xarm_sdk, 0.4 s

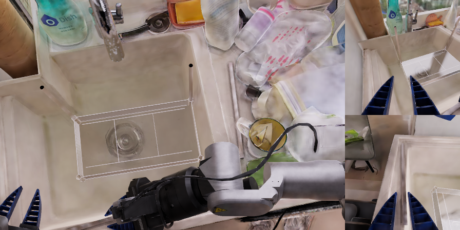R 222 146 33, -8 83 -56, 100 10 -1, 20. L 295 293 119, 85 -31 -42, -34 -94 1, 31. Camera 188 22 910, 26 -5 -96, -19 -98 0
right.set_servo_cartesian([221.6, 146.4, 32.9, -179.0, -56.1, 94.6])
right.set_gripper_position(169)
left.set_servo_cartesian([294.8, 292.8, 119.2, 178.8, -64.9, -19.0])
left.set_gripper_position(254)

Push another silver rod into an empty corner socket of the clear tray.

right.set_servo_cartesian([224.8, 144.7, 21.4, -179.9, -56.3, 95.3])
right.set_gripper_position(163)
left.set_servo_cartesian([294.8, 292.7, 119.2, 178.9, -65.0, -19.0])
left.set_gripper_position(257)
